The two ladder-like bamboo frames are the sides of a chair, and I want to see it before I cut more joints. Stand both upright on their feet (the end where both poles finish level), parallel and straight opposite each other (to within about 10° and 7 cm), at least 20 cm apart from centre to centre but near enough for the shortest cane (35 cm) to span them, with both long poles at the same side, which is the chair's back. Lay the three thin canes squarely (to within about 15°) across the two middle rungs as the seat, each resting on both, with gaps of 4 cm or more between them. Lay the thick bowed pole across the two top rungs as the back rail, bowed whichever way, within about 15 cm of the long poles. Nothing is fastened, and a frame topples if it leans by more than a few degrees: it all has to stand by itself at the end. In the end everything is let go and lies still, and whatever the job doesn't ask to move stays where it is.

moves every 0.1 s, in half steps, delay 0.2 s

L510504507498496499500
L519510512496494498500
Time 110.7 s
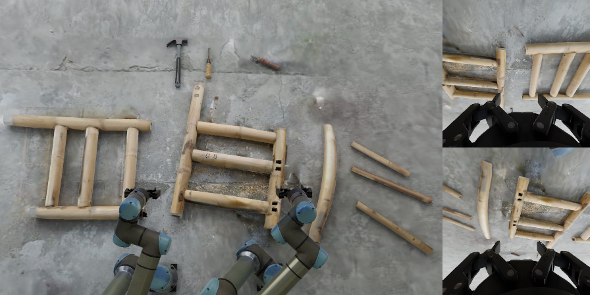C571 R580932352500586551400502497088 L416940350501590545400499503088

L545522532491484496500
L564530544487476495500
L593544563481464494500
L605552571480460496500
L617558578480456496500
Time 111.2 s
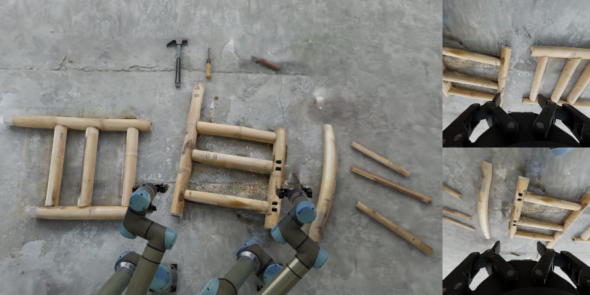C571 R580932352500586551400502497088 L425944356498592539400502491088

L619558577482454497500
L622560576483452499500
L621560573485452500500
L622560571487452501500
L622560571488452502500
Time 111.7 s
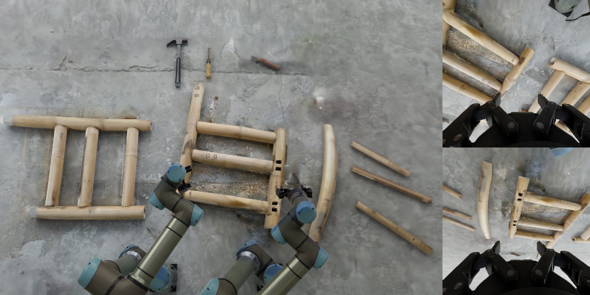C571 R580932352500586551400502497088 L452958373489597522410500456088

L623562569488452502500
L623562569490452502500
L623562568492452503500
L625564568492452503500
L623566568495450502500
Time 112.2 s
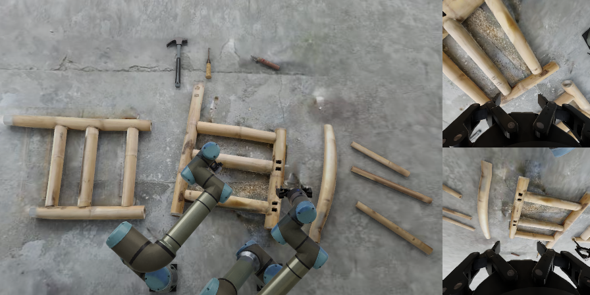C571 R580932352500586551400502497088 L480972389482598507433494426088

L623566568496450500500
L619568563497452501500
L615570562497454501500
L590582549497462501500
L569592538498470499500
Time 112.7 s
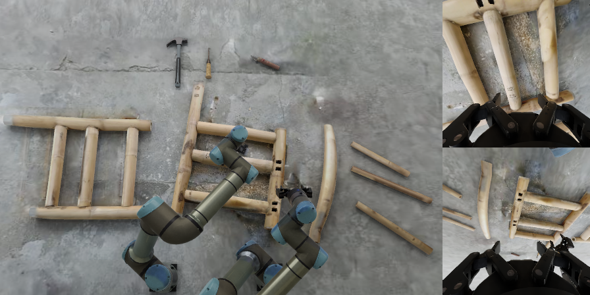C571 R580932352500586551400502497088 L508987405480598496467490406088

L533594519500482500500
L516586509500490500500
L498564499
L496544498
L496520498
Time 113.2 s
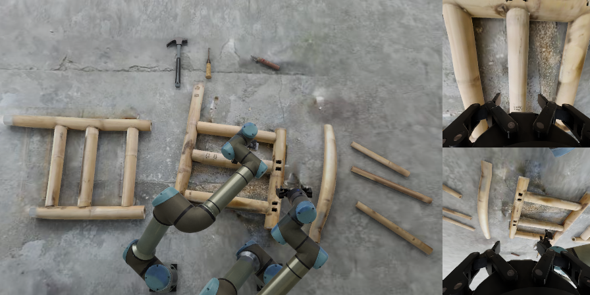C571 R580932352500586551400502497088 L519999411481598492484489402088

L498510499
hold
hold
hold
hold
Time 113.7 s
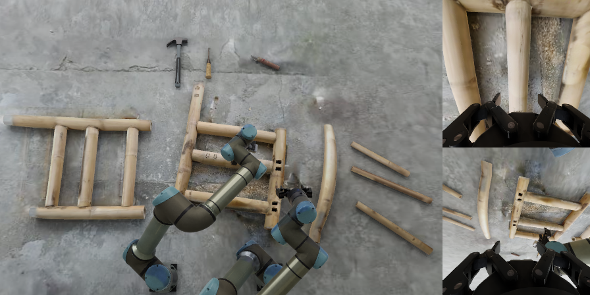C571 R580932352500586551400502497088 L519999411481598492484489402088

L498512499
L497522497
L492552494
L486574492
L482594490
L482598492
L485582494
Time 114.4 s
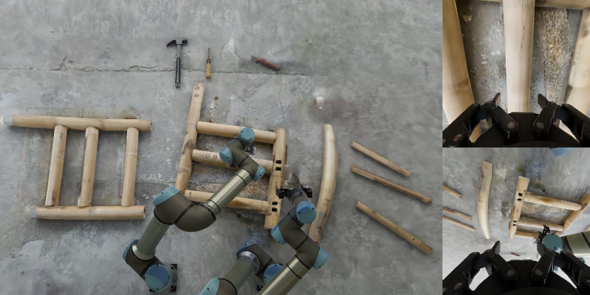C571 R580932352500586551400502497088 L517999410481598492485489402088

L487564495
L493536497
L494524498
L497508501
L498504499
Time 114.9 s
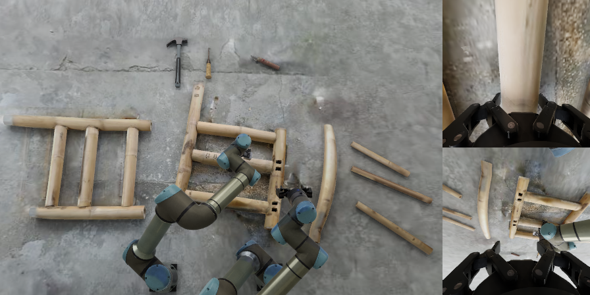C571 R580932352500586551400502497088 L514999408481598492485489402088

hold
hold
hold
L500500500500500500460
L500500500500500500460
L500500500500500500460
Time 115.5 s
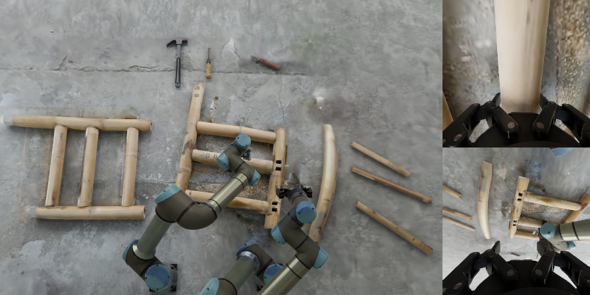C571 R580932352500586551400502497088 L514999408481598492485489402087

L501500498500500500460
L501500498500500500460
L501500498500500500460
L501496498
L501492498
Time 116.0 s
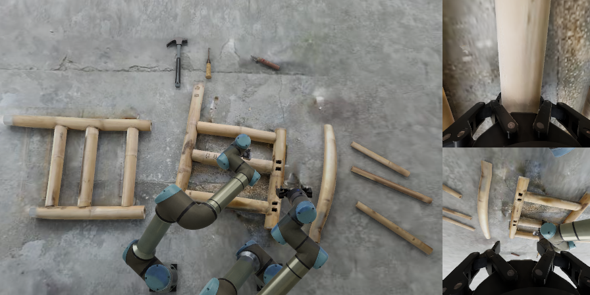C571 R580932352500586551400502497088 L514999408481598492484489402077

L498476499
L498460499
L500500500
L500500500500500500490
L502528501
L502518501
L502516501
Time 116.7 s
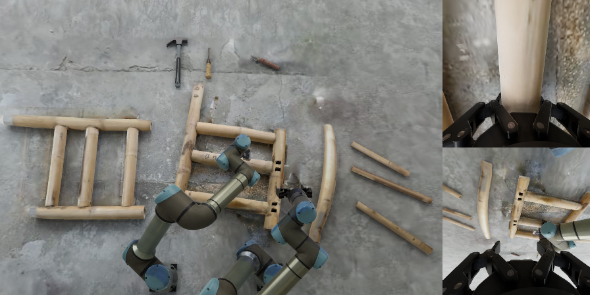C571 R580932352500586551400502497088 L513999408481598491485488402077

L499514502
L502510505
L504510506
L503508508
L505508509
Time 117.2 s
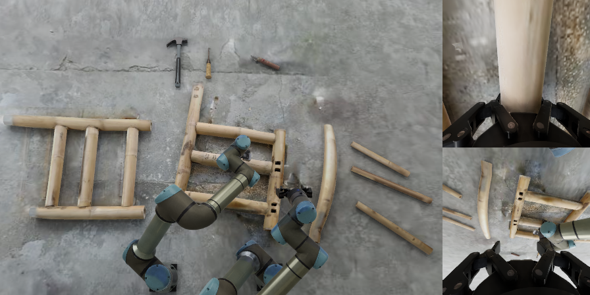C571 R580932352500586551400502497088 L513999407480598491485488402076

L505508509
L506508511
L506508511
L510508513
L511510515
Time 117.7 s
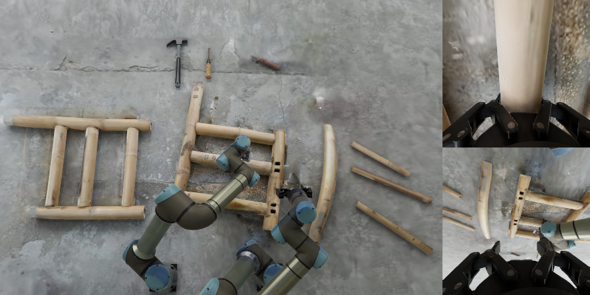C571 R580932352500586551400502497088 L512999406480597490485487402076

L513508516
L515510521
L516510520506500496490
L518510523506500496490
L523512527506500496490
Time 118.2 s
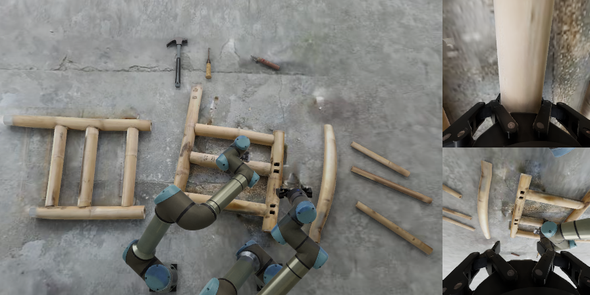C571 R580932352500586551400502497088 L511999404479597489485485402076

L518508523506500496490
L516508518
L517508520506500496490
L522510525506500496490
L519508521506500496490
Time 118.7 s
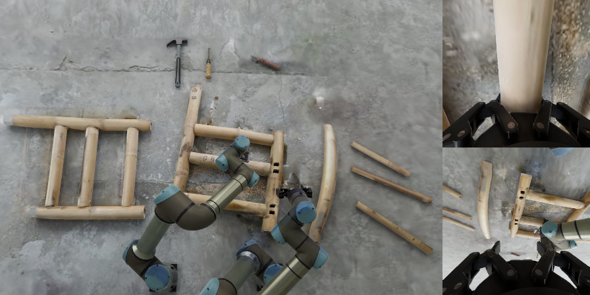C571 R580932352500586551400502497088 L511999404479597489485485402076

L528510531509500493490
L526508531509500493490
L527510529507500494490
L522506525507500494490
L519506521506500496490
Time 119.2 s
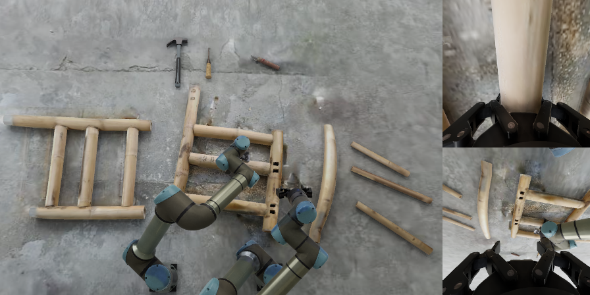C571 R580932352500586551400502497088 L511999404478597489485485402077

L519506521506500496490
L519506521506500496490
L524508525507500494490
L524506525507500494490
L521506522506500496490
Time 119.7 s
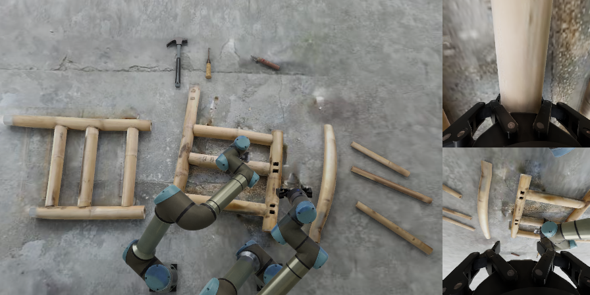C571 R580932352500586551400502497088 L510999404478597489485485402076

L521504522507500494490
L522506525507500494490
L523506523507500494490
L524504525507500494490
L519504521504498495490
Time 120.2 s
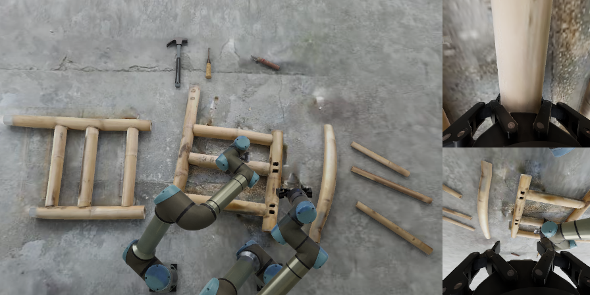C571 R580932352500586551400502497088 L510999404478597489484485402076

L521504522507498494490
L518504519504498495490
L522504525507498494490
L521504522507498494490
L522504525507498494490
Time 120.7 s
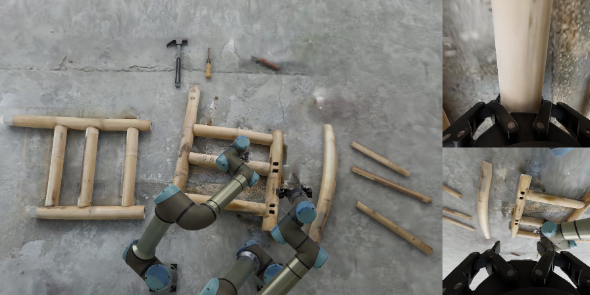C571 R580932352500586551400502497088 L510999404478597489484485402076

L516502518
L516502518506500496490
L520502519504500495490
L514502513
L518500519506500496490
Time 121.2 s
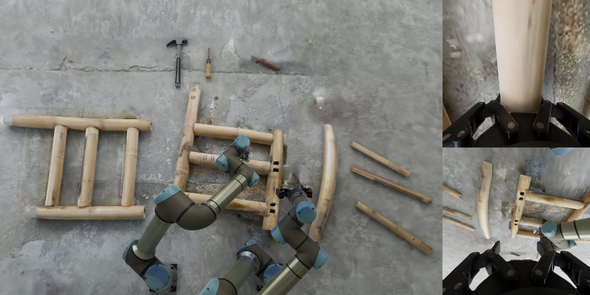C571 R580932352500586551400502497088 L511999405479597489485486402076

L519502521504500495490
L519502521507500494490
L521502522504500495490
L511502511
L519502521507500494490
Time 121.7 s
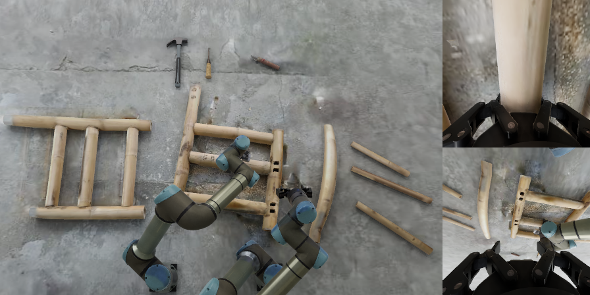C571 R580932352500586551400502497088 L511999405479597489485486402076

L519502521506500496490
L519500521507500494490
L522502525506500496490
L524502525507500494490
L512500514
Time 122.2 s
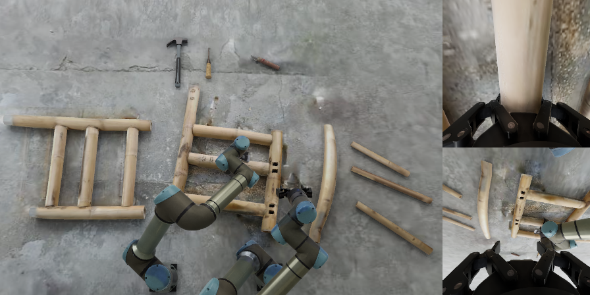C571 R580932352500586551400502497088 L511999405479597489485486402076

L514500517506500496490
L516500520
L517500520506500496490
L517502520506500496490
L522502525507500494490
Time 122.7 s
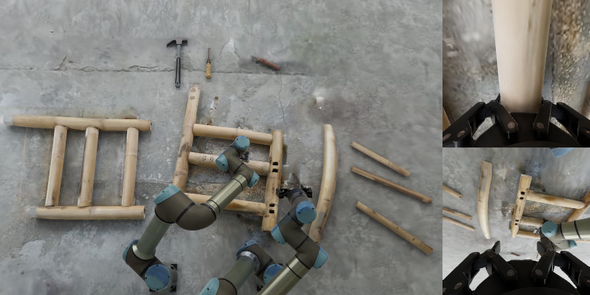C571 R580932352500586551400502497088 L511999404479597489485485402076

L522502525506500496490
L528502531509500493490
L528504531509500495490
L523502527509500495490
L526500531509498493490
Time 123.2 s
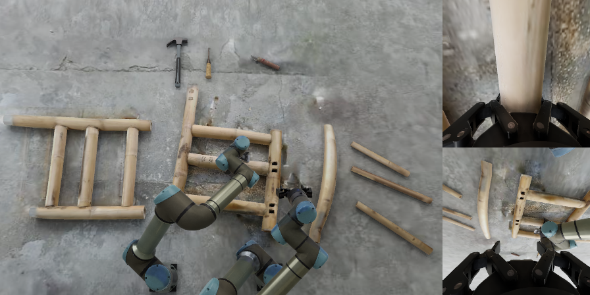C571 R580932352500586551400502497088 L510999403478597488485484402077

L525500528509500493490
L528500531509500493490
L523500523506500496490
L527500529509500493490
L525500528508500492490
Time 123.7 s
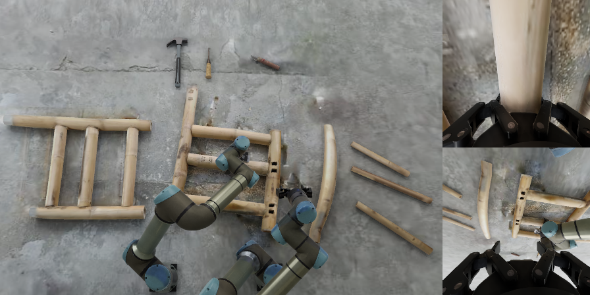C571 R580932352500586551400502497088 L510999404478597488485484402077

L530500532508500492490
L522500525509500493490
L526500531509500493490
L525498528509500493490
L526498531508500492490
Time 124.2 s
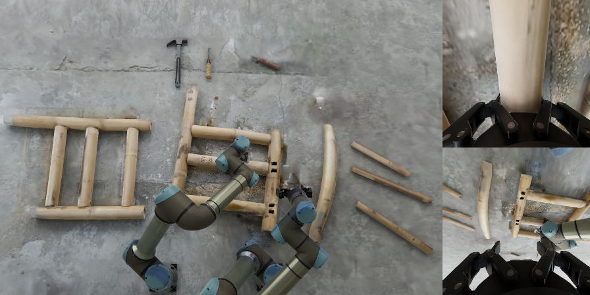C571 R580932352500586551400502497088 L510999403478597488485484402077

L527498529509500493490
L525498528509500493490
L525500528507500494490
L520500524509500495490
L523498527509500493490
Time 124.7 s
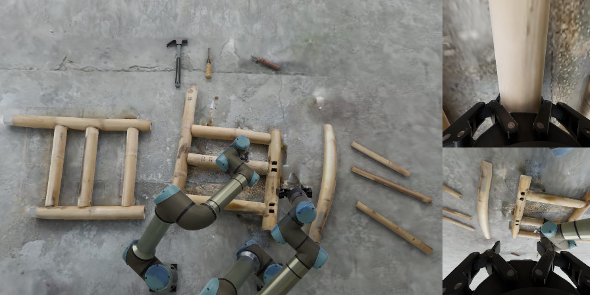C571 R580932352500586551400502497088 L510999404478597488485484402077

L528500531509500493490
L531500535510500491490
L522500525507500494490
L519498521507500494490
L528500531509498493490
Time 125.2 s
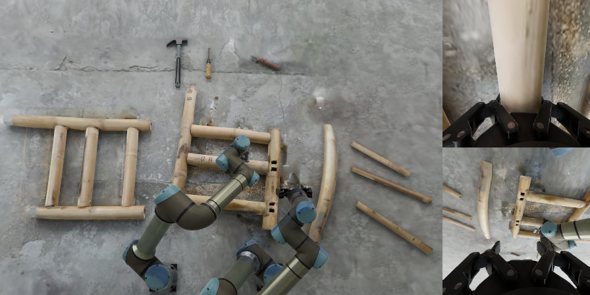C571 R580932352500586551400502497088 L510999404478597488485484402077

L529498530510498491490
L535500536511498489490
L531500535510498491490
L536500539511498489490
L535500536513498490490
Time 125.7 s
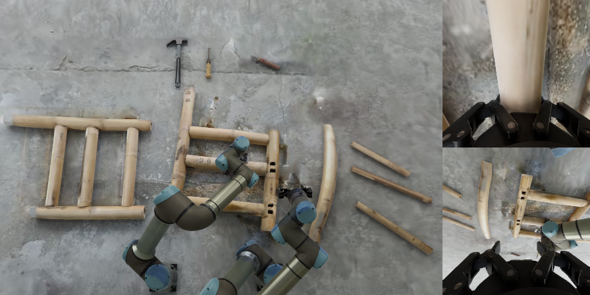C571 R580932352500586551400502497088 L508999402476596486485483403077

L522500525507500494490
L527498529509500493490
L530500532509500493490
L529498530509500493490
L530498532510500491490
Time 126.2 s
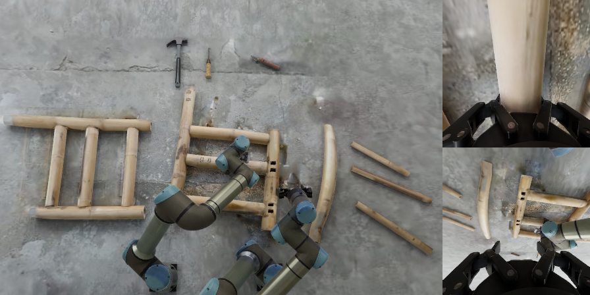C571 R580932352500586551400502497088 L509999403477597487485483403077

L534500538510500491490
L528498531510500491490
L536500539513500490490
L536500539513500490490
L525500528507500494490
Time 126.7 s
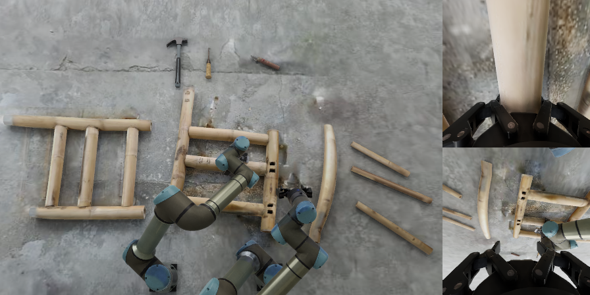C571 R580932352500586551400502497088 L509999403477596487485483403077

L533500540513500490490
L538500544513498490490
L535500541513500490490
L541502548513498490514
L500500500500500500511
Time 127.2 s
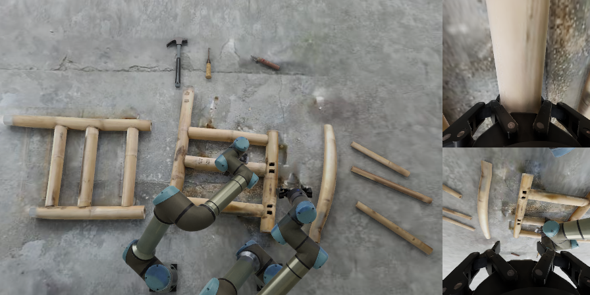C571 R580932352500586551400502497088 L508999401476596486485482403077

L500500500500500500511
L487496486494500504507
L503496508
L505498509
L502500505
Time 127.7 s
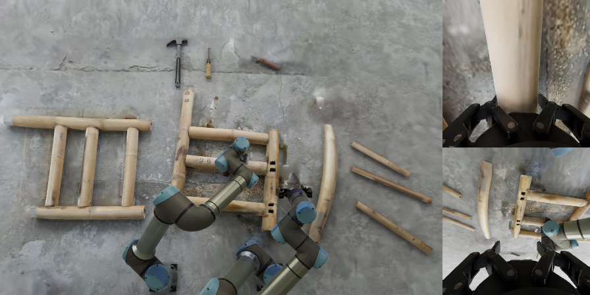C571 R580932352500586551400502497088 L508999401476596486485482403088

hold
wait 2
L499498502499500497500
L497496501498498495500
L495494502497494486500
L493490501495490481500
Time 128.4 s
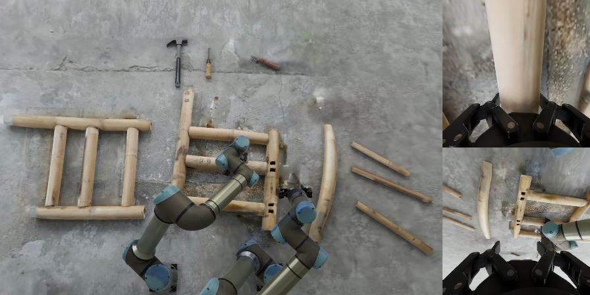C571 R580932352500586551400502497088 L509999402477596485485482403088

L491494501493488475500
L491498501493490475500
L493500501495492481500
L495498502497494488500
hold
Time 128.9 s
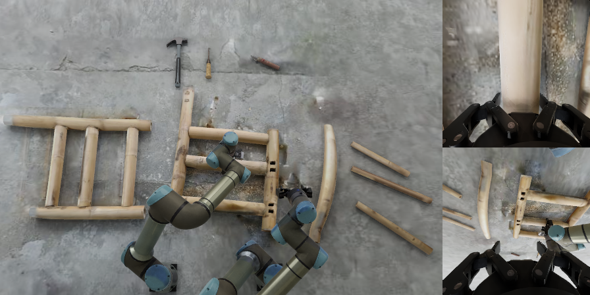C571 R580932352500586551400502497088 L507999402494598480489479403088

hold
hold
hold
L501498498500500500460
L501498498500500500460
